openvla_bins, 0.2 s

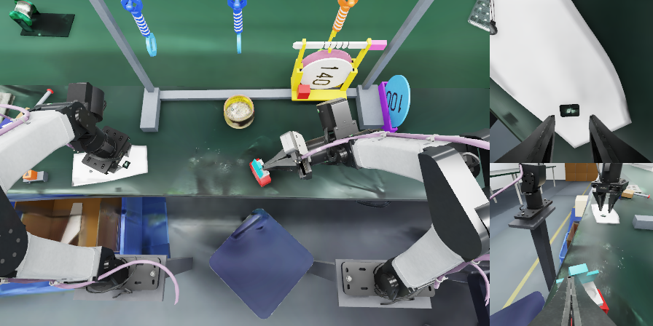R 54 8 643, -95 29 14, -24 -92 32, 0. L -320 -7 722, 0 29 96, 42 -87 26, 30. Camera 715, -2 -30 -95

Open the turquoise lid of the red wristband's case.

124 130 127 128 128 128 0 128 128 128 128 128 128 86
